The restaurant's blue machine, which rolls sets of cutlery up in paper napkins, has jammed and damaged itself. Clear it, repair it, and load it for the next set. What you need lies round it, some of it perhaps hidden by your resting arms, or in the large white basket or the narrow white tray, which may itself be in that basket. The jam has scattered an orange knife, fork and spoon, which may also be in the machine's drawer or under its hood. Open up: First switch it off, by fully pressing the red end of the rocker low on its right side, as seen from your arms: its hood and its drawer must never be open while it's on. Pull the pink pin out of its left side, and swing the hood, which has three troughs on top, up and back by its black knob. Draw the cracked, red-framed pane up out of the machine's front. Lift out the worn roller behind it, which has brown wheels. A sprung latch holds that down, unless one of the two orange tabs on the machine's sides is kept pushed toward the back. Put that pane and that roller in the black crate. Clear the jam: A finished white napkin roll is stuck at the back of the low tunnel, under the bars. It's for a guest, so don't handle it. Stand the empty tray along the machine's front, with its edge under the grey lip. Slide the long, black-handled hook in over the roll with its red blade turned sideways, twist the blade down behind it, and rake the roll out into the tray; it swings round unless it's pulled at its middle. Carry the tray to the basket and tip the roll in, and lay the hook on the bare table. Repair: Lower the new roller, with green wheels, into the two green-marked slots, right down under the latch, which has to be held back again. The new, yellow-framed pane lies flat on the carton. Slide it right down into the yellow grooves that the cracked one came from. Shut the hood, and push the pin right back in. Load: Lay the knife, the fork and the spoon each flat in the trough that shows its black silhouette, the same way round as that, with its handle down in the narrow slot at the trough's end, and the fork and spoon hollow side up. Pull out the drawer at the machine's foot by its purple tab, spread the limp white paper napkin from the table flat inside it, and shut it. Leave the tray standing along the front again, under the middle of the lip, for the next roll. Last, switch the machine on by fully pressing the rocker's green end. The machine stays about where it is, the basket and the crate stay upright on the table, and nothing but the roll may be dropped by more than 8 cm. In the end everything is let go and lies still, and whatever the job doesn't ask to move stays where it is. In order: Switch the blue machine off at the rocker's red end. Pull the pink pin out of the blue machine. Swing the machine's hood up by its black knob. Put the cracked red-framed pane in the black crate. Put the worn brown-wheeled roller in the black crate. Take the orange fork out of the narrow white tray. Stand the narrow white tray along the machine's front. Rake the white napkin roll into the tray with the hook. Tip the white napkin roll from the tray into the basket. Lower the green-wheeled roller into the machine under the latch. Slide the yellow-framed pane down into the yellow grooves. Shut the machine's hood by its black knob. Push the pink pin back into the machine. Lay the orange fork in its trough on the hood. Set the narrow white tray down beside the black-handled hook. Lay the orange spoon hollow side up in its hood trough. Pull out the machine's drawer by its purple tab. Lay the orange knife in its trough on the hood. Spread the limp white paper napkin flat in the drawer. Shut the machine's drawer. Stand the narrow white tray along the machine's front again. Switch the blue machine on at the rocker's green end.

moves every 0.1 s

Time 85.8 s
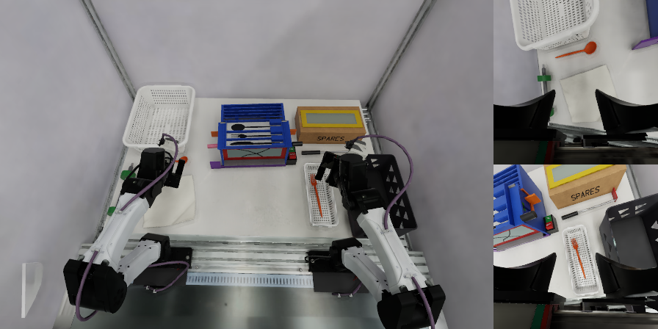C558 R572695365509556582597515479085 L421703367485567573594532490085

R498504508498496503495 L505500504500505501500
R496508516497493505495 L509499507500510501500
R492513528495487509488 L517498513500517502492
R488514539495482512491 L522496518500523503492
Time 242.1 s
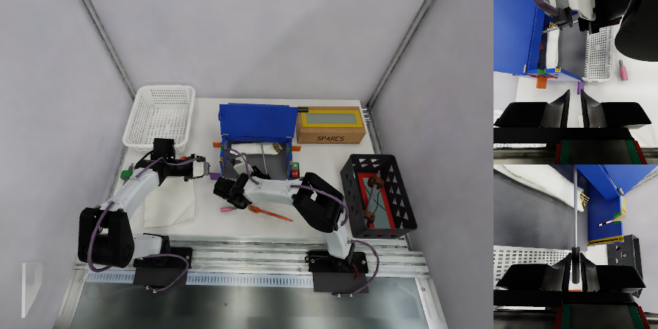C558 R517716369538541583575434498017 L465705371583549526505541409020

R501505498497499499490
R501505498497500500490
R501505498
R501505498
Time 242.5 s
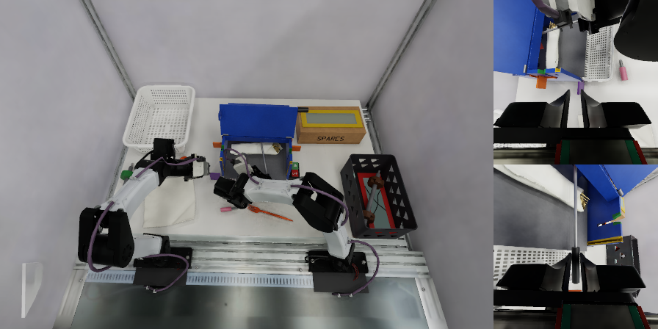C558 R517716369538541583574433498017 L465705371583549526505541409020

R500505498
R500505498
R500504498
R500504498
R500503499
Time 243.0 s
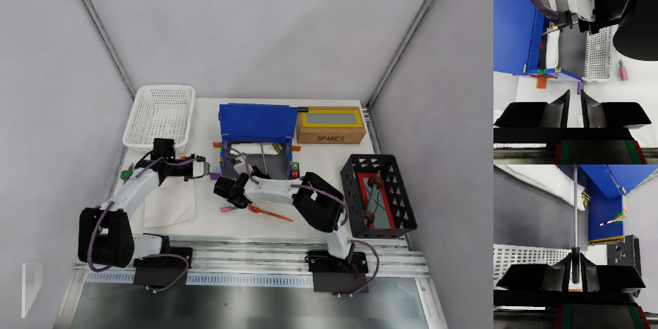C558 R517716369538542582575434499017 L465705371583549526505541409020

R500502499
hold
hold
hold
R502501499497503498490
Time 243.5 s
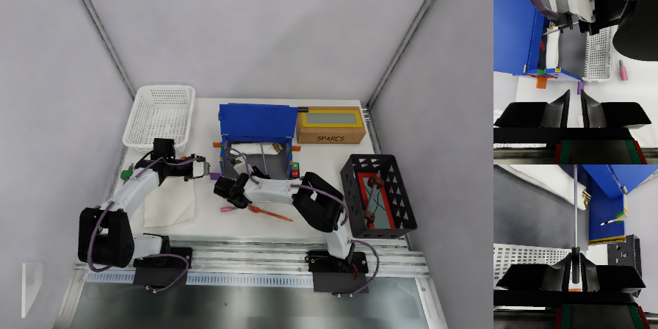C558 R517717369538543582575434500017 L465705371583549526505541409020

R503501499494505497490
R503500498491508496490
R503496498490510497490
R504494497493508498490
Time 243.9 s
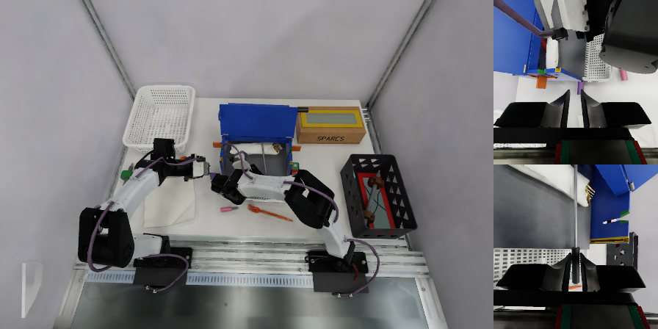C558 R517718369544547577573431501017 L465705371583549526505541409020

R506494495495505499490
R507495494497503499490
R505496495
R504496496
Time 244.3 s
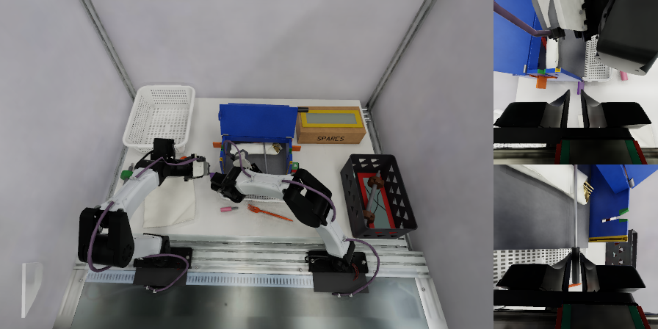C558 R517718369547548574572431499017 L465705371583549526505541409020

R503496496
R502496497
R501497498
R500498499
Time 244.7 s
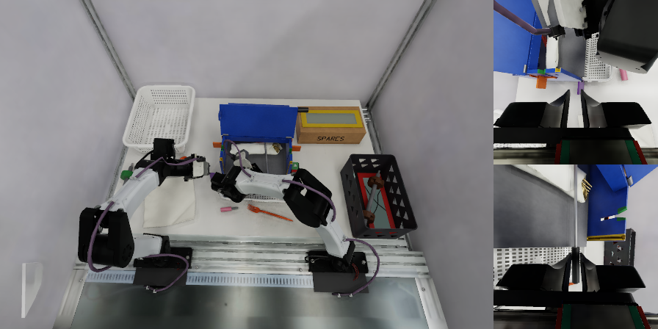C558 R518717368548549573571430500017 L465705371583549526505541409020

hold
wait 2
R500499497
R500499494500499502490
R500499492500499503490
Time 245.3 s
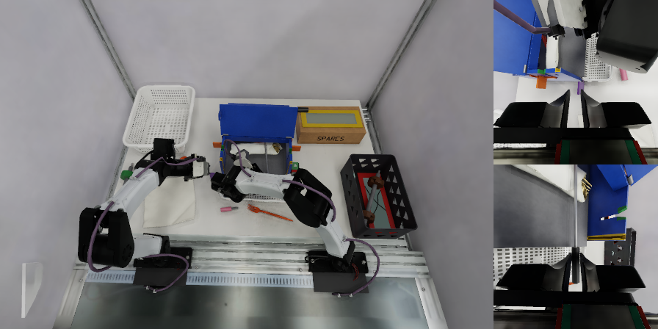C558 R518717368548549572572430500017 L465705371583549526505541409020

R500499489500498503490
R501499487500498503490
R501499489500498503490
R499500488501498503490
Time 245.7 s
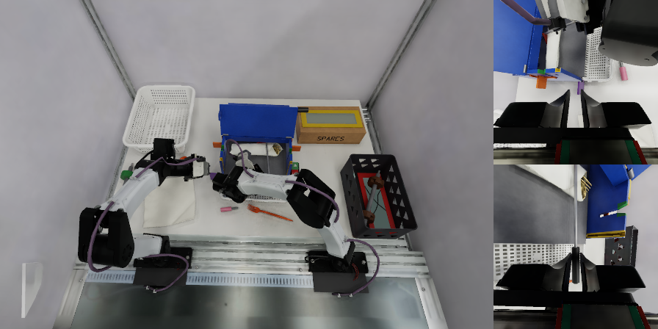C558 R519717366548551571573432500017 L465705371583549526505541409020

R498500487501498502490
R497501486501498502490
R497500485501498502490
R499499486
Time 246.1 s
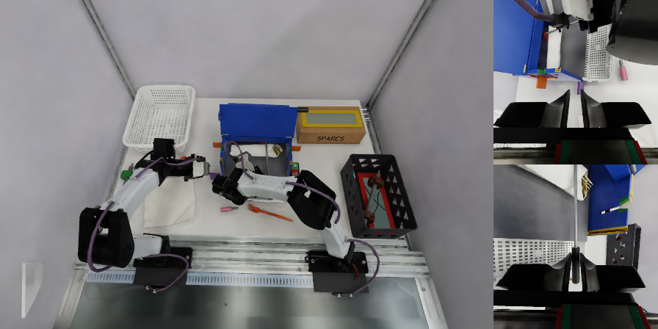C558 R519717365547552571575433500017 L465705371583549526505541409020

R500499486
R500499485
R500499484
R501499483501497500490
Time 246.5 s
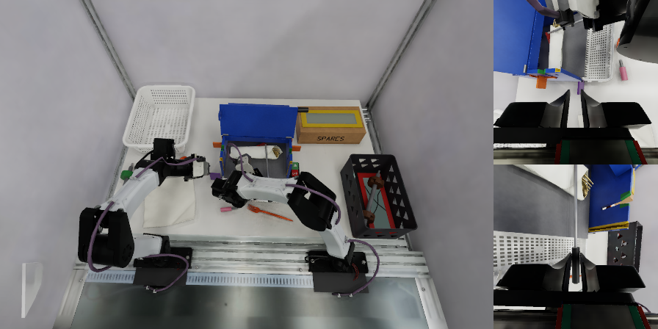C558 R518717362546553572575434500017 L465705371583549526505541409020

R501499486501497500490
R502498486501497500490
R501498486
R501499485
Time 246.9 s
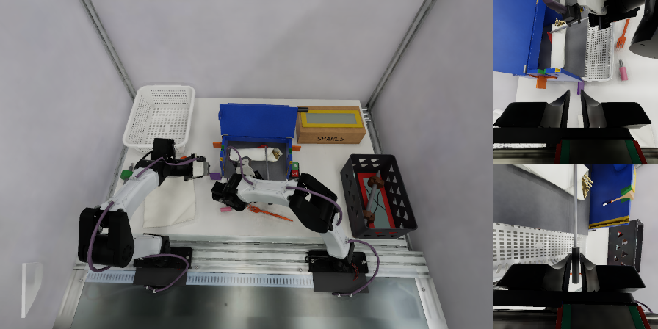C558 R518717360545553572576435500017 L465705371583549526505541409020

R501498484
R502498486
R502498486
R503498486
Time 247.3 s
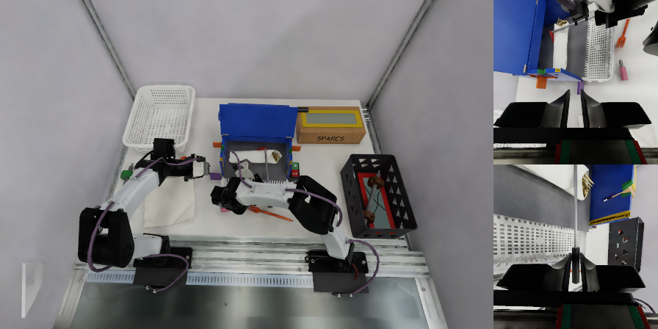C558 R518718357545553572576435500017 L465705371583549526505541409020

R503498485
R503498484501497500490
R502498487
R502498487
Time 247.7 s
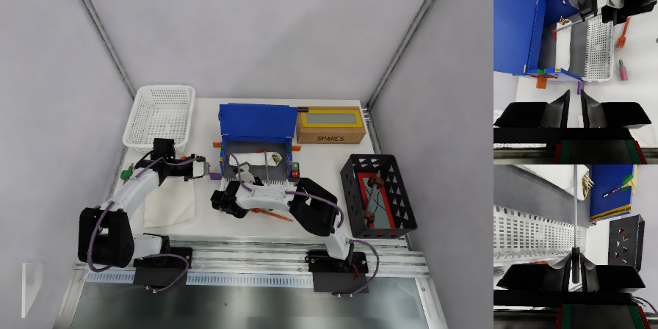C558 R518718354544553572576435501017 L465705371583549526505541409020

R502498487
R502498486
R502498484
R503498487
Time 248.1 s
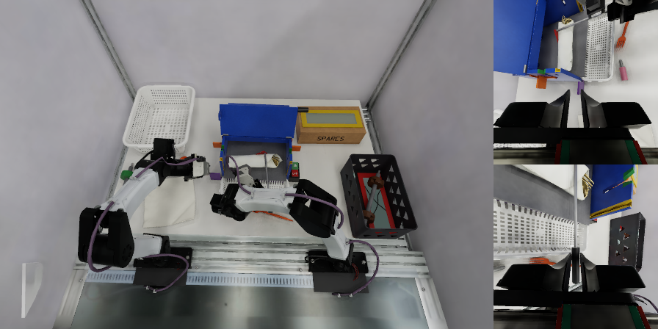C558 R518718352544553572577436501017 L465705371583549526505541409020

R503498490
R503498493
R503498494
R503498494
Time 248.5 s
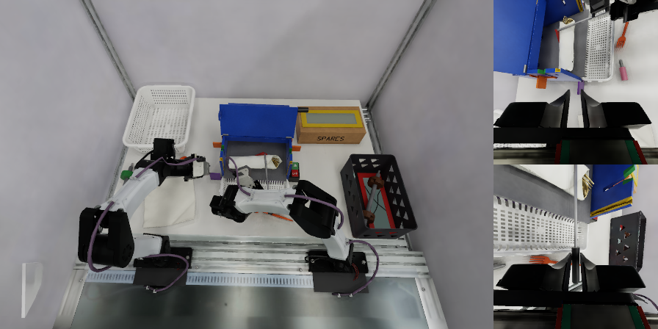C558 R518718351544553572577436501017 L465705371583549526505541409020

R504498494
R503498495
R502498498
R500498500
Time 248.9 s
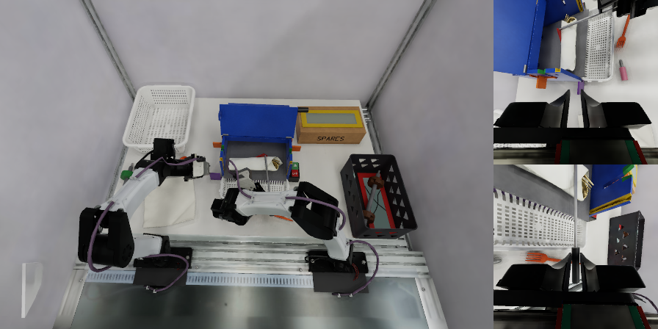C558 R519717349543553573576435502017 L465705371583549526505541409020

R500499502
R500498502
R500498502
R499499502
R499499502
R499499502
R499499502
R499499502
R499499502
R499499502
R499499502
R499499502
R499499502
hold
R499499497500499501490
R499499492
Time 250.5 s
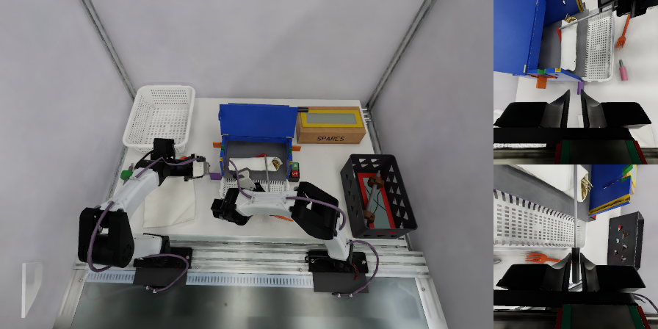C558 R519717349543553573576435502017 L465705371583549526505541409020

R499499484500499503490
R500500478500499503490
R502500473499500503490
R503501472498501503490
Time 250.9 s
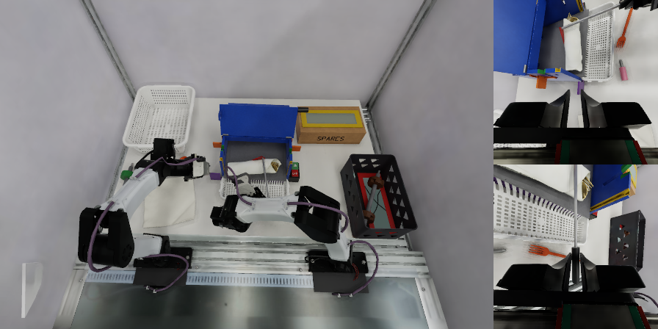C558 R518716344539552576578437503017 L465705371583549526505541409020

R504502472498502503490
R506504471497502503490
R506505477496503503490
R507505478495503503490
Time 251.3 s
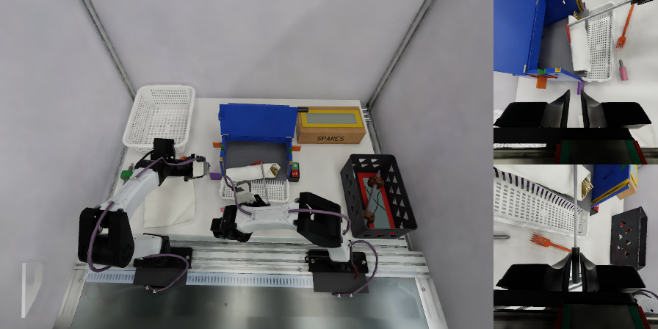C558 R517716339536552577579439504017 L465705371583549526505541409020

R507505480495504503490
R507505479495503502490
R507505482495503501490
R507506483495503501490
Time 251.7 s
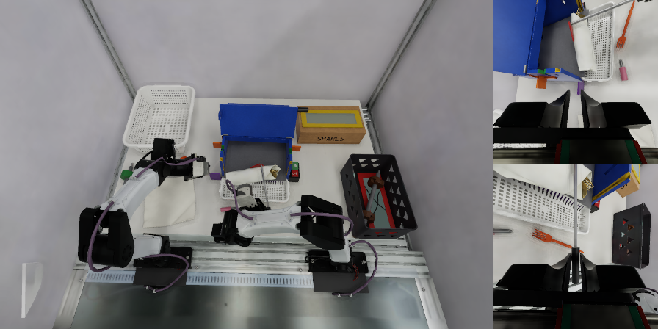C558 R517716335534553578581441504017 L465705371583549526505541409020

R507506483495504501490
R508506482495503501490
R508506481494503500490
R508506483494503500490
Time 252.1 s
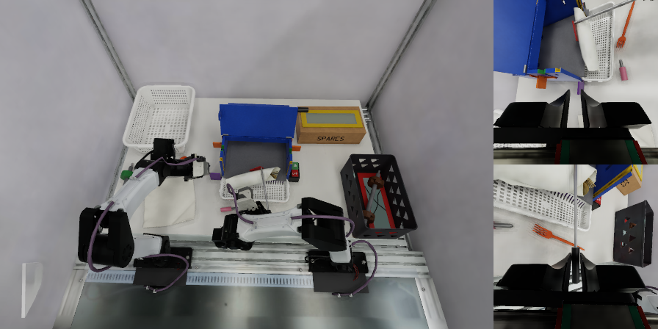C558 R517716333533553578582442505017 L465705371583549526505541409020

R507505486495504500490
R508505489495504500490
R508504491495504499490
R508504492495503499490
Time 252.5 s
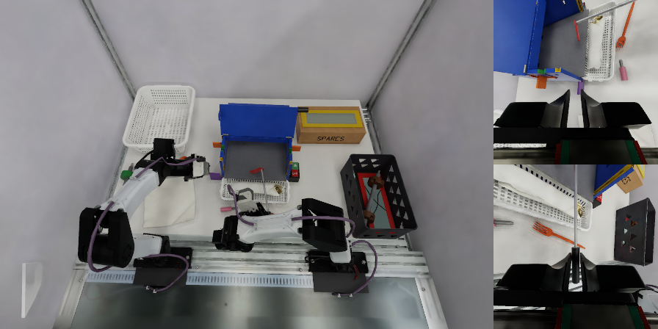C558 R517716332533554577582443505017 L465705371583549526505541409020

R507504492496503499490
R507504492496503499490
R506503493496503499490
R504502495497502499490
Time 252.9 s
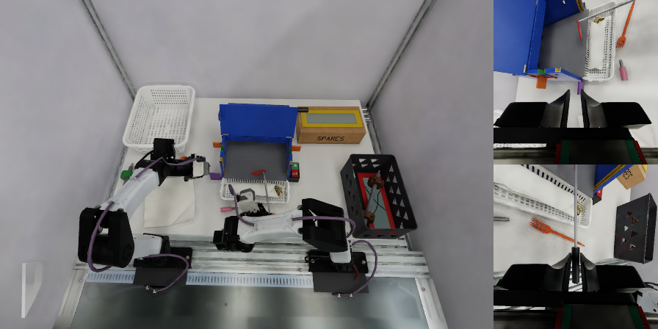C558 R519717330535556575582443505017 L465705371583549526505541409020

R503501497
hold
hold
hold
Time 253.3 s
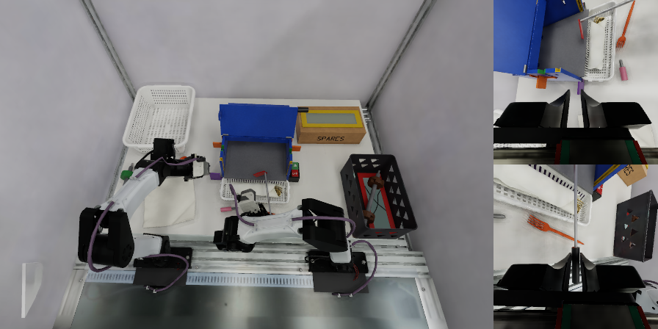C558 R519717329536557574582442505017 L465705371583549526505541409020

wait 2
R501487499500500501490 L501500500498496500500
R504475497 L501500500497491499500
R515479488499504506490 L501500500496486498505
R523487479498506511490 L502500500496483498505
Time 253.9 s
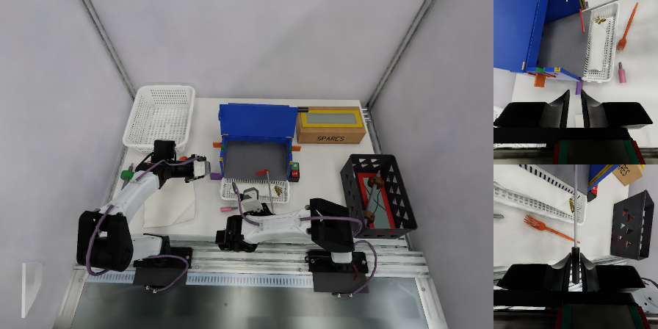C558 R522712328535558573583445504017 L465706370582549530511537408023

R529498474497508513490 L501499503496482498500
R537507475498510515490 L500499506495478498500
R537511478500512517490 L499500507494475497500
R526511485501510515490 L499500507495479498500
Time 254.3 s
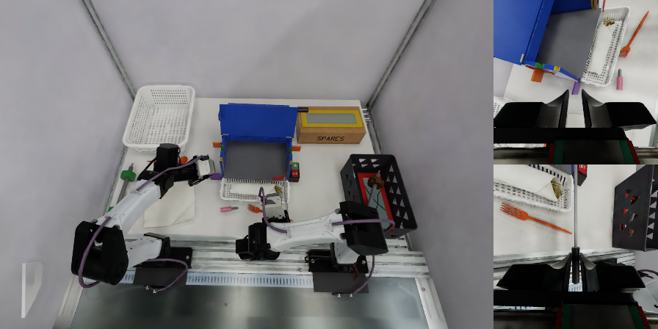C558 R535712321532563571590456499017 L466706369577550540526532409025

R521510491503510519490 L498498508496477497500
R521511495505511521490 L498498510496475497500
R528512503506511523490 L498500508495472497500
R529511510506512525490 L498498508495470496500
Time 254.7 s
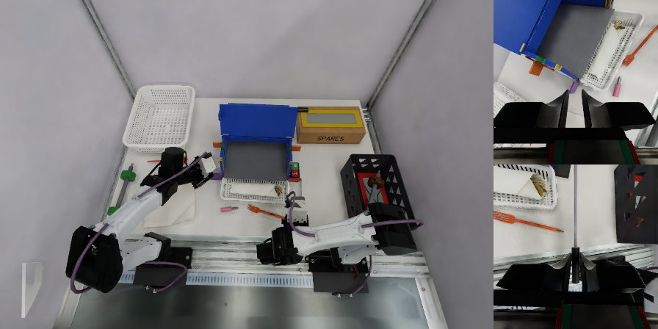C558 R544714319528565571595471490017 L468706368571551549541527413025

R522510523504510522490 L496497510495468496500
R515509533502508517490 L495497510495467496500
R507507542501505511490 L494497510495466496500
R500506545500499505490 L494496510495466495500
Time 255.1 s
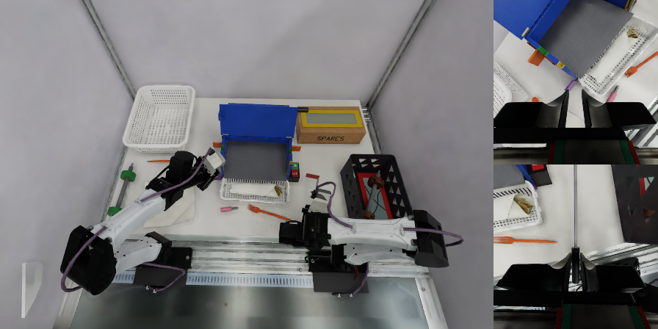C558 R555717327523572566596494474017 L469707368556556561563519425025

R496505545500494501490 L493494511496466495500
R493505544499492500490 L493493511496466495500
R491509539498491500490 L494492511496466495500
R489512535498491501490 L495490511496466495500
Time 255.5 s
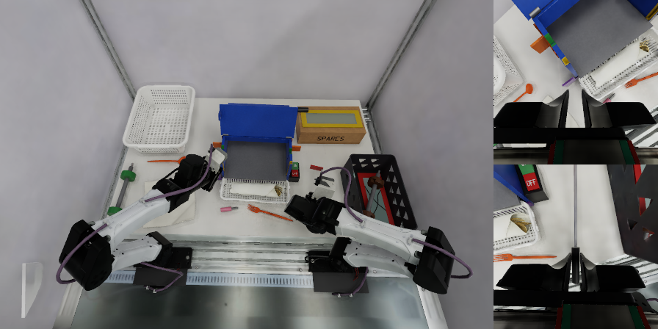C558 R559719337524573563596493472017 L469708368541559570581513442025

R487517528499491501490 L495490511496466495505
R486521523499492502490 L495491510496466496505
R486524518500493502490 L496493511496466496506
R486524515502495503490 L498495511496467496500
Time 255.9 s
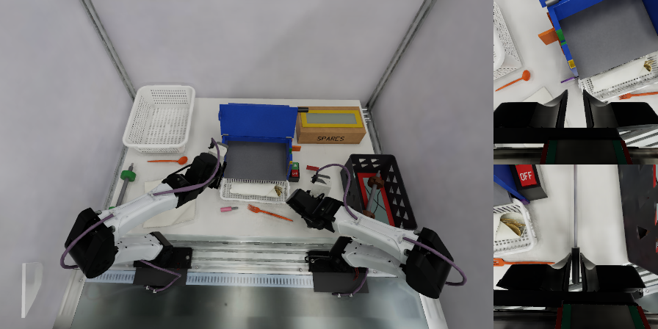C558 R559726340522576562597491476017 L471708369523564573593507464031

R486517514503496503490 L496495510498473496500
R486513514503497503490 L498496510499476496505
R487510514504498503490 L500496511500478496500
R488511512503498503490 L504496512501479496500
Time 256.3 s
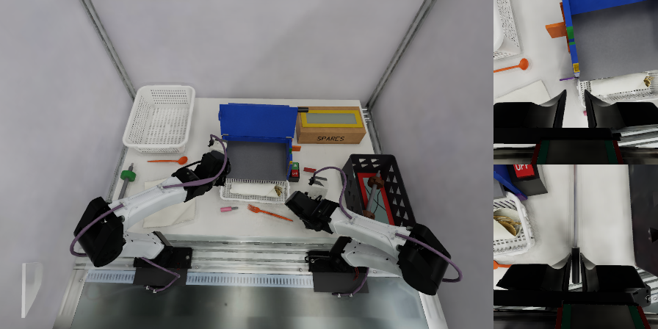C558 R558730341521576562597492478017 L472710370511567573598503483036

R490510511503498503490 L504496512501482497500
R490509511503498503490 L500494509503487498500
R490508511503498503490 L497491508504490499500
R491509511503498502490 L496490507505493500500
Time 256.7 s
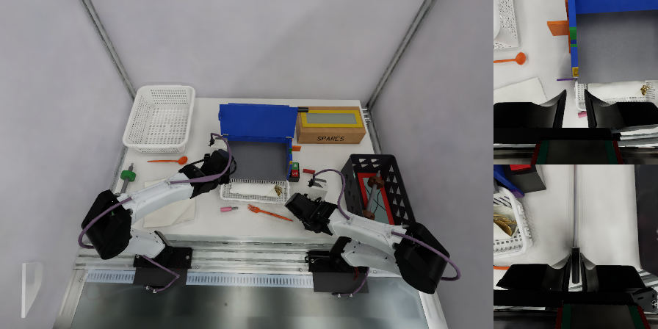C558 R558733341520575563597493478017 L473711371506569572600500492036

R491510511502499502490 L497490506504494501500
R491508510 L498490507504495501500
R493506508 L498490507504496501500
R495504507 L498492506504496501500
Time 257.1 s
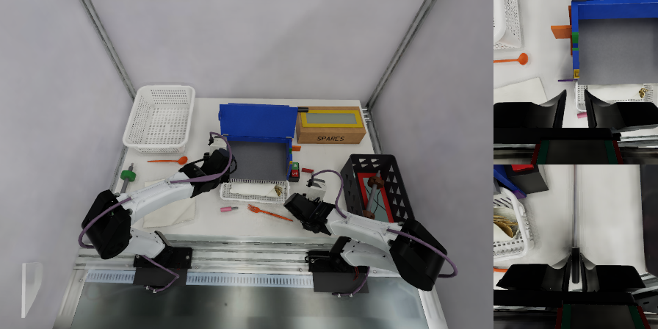C558 R557734342519575563597494478017 L473709372504567574600500495036

R495504506 L497496504503497501500
R495503506 L498498502
R495503506
R496503506
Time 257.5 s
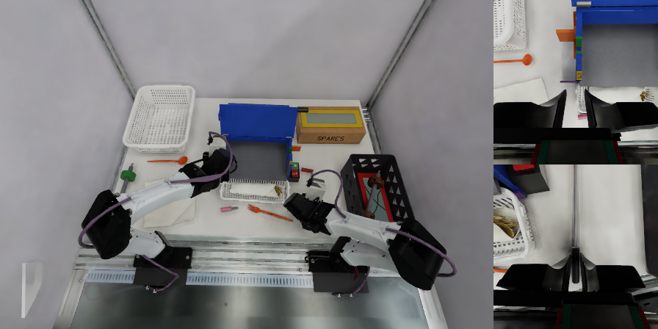C558 R556735343519575564597494478017 L472708373501566575600502497036

R496502505
R496502504
R497502504
R497502504
R497502503
R497503503
R497503503
R497503503500500501520
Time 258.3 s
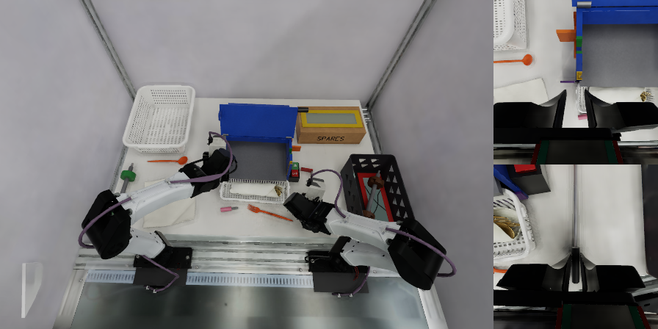C558 R556735343519575564597494479017 L472708373501566575600502497036

R497502503500500501520
R497502503500500501519
R497501503
R497501502
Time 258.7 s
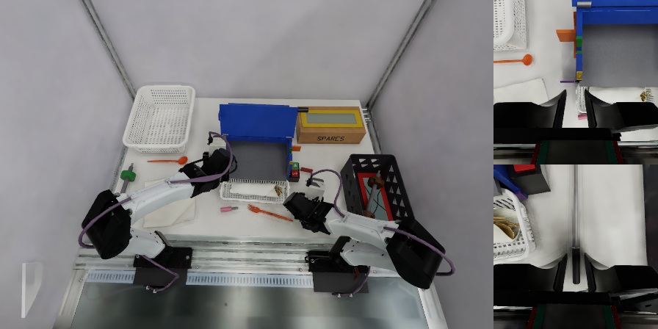C558 R556735343519575564597494478036 L472708373501566575600502497036

R498501502
R499501501
R499486501
R500471500
